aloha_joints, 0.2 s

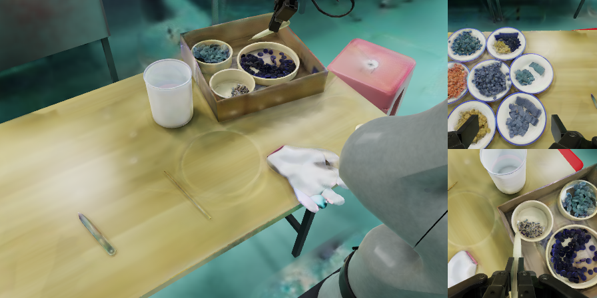R joints -84 6 59 -123 13 127 -87, 521 -497 250, 15 23 -96, 82 -58 -1, 8. L joints 4 -65 6 -162 1 125 8, 348 361 404, 48 -1 -87, -1 -100 1, 88. Camera -43 -1 702, 54 -35 -76, -54 -84 1
[0.066, -1.132, 0.106, -2.830, 0.026, 2.185, 0.135, 1.00, -1.461, 0.101, 1.029, -2.146, 0.219, 2.221, -1.527, 0.09]

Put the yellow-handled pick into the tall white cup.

[0.066, -1.132, 0.106, -2.830, 0.026, 2.185, 0.135, 1.00, -1.431, -0.043, 1.060, -2.190, 0.210, 2.208, -1.395, 0.00]
